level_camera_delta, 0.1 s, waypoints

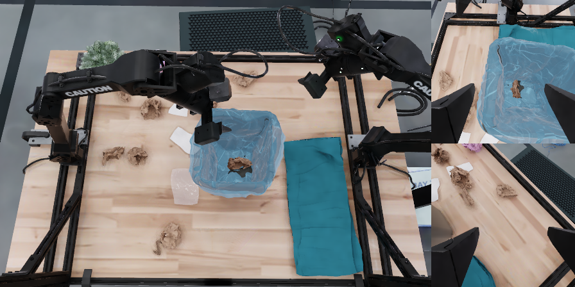R 261 770 472, -44 82 36, 63 0 78, 79. L 28 702 316, 64 77 2, 4 0 -100, 79. Camera 1019, 1 95 32, 100 -1 0

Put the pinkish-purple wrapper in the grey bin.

R500500500500500500501 L495513526500499500501
